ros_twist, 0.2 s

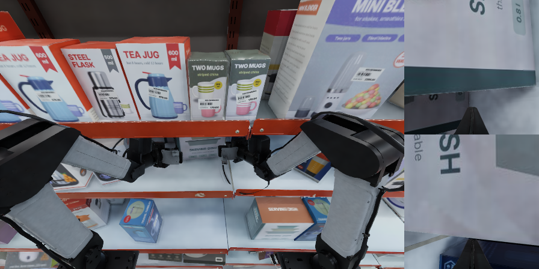R 426 -101 409, 82 48 -31, 34 4 94, 0. L 390 156 405, 79 -42 -46, -52 -5 -85, 0. Camera -76 12 883, 77 1 -64, 1 -100 -1

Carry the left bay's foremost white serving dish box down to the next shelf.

right_twist: {linear: {x: 0.005, y: 0.002, z: -0.001}, angular: {x: -0.03, y: 0.00, z: -0.02}}
right_gripper: {position: 0.000}
left_twist: {linear: {x: 0.006, y: -0.003, z: 0.002}, angular: {x: 0.00, y: 0.00, z: 0.00}}
left_gripper: {position: 0.000}
